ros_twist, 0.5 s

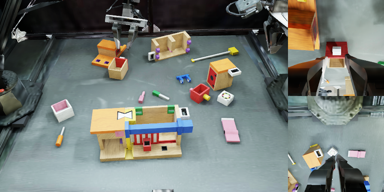R -3 -312 210, 0 1 -100, -100 1 0, 0. L 235 106 72, -47 14 -87, -27 -96 0, 28. Camera -562 8 586, 72 3 -70, 1 -100 -3

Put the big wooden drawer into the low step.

right_twist: {linear: {x: 0.000, y: 0.000, z: 0.000}, angular: {x: 0.00, y: 0.00, z: 0.00}}
right_gripper: {position: 0.000}
left_twist: {linear: {x: -0.011, y: 0.003, z: -0.015}, angular: {x: 0.00, y: 0.00, z: 0.00}}
left_gripper: {position: 0.027}
